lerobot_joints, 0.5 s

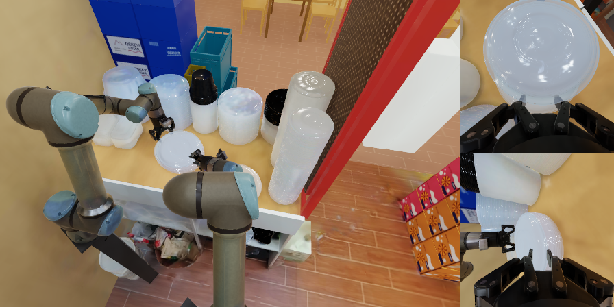R joints -51 -131 -112 21 129 -118, 514 147 84, 7 85 -52, -4 -52 -86, 35. L joints -64 -108 -112 -54 83 -58, 536 378 50, -1 -14 -99, -100 9 0, 70. Camera 84 -403 1011, 49 37 -79, 62 -78 2
{"right_j1.pos": -51.5, "right_j2.pos": -130.7, "right_j3.pos": -111.7, "right_j4.pos": 21.2, "right_j5.pos": 128.8, "right_j6.pos": -117.7, "right_grip.pos": 40, "left_j1.pos": -64.0, "left_j2.pos": -108.1, "left_j3.pos": -112.1, "left_j4.pos": -53.9, "left_j5.pos": 82.7, "left_j6.pos": -58.3, "left_grip.pos": 80}

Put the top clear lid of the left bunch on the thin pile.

{"right_j1.pos": -51.2, "right_j2.pos": -130.6, "right_j3.pos": -110.9, "right_j4.pos": 22.0, "right_j5.pos": 129.3, "right_j6.pos": -116.3, "right_grip.pos": 40, "left_j1.pos": -64.0, "left_j2.pos": -108.2, "left_j3.pos": -112.1, "left_j4.pos": -53.7, "left_j5.pos": 82.7, "left_j6.pos": -58.3, "left_grip.pos": 80}
